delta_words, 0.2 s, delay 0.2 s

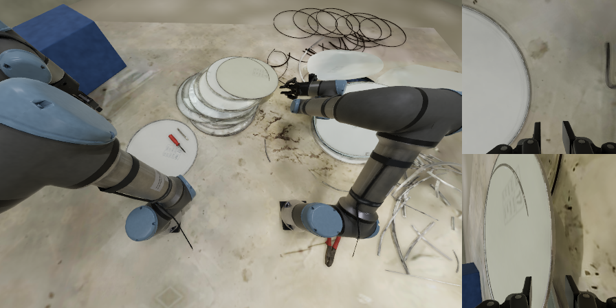R 347 666 686, -69 53 48, 43 85 -32, 37. L -623 536 419, 0 100 0, -87 0 49, 25. Camera 772, 2 94 34, 100 -2 0

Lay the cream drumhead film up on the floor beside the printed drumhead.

R right 21 down 5 away 9 tipaway 2 ccw 1 tipleft 2 close 1 L right 0 open 1
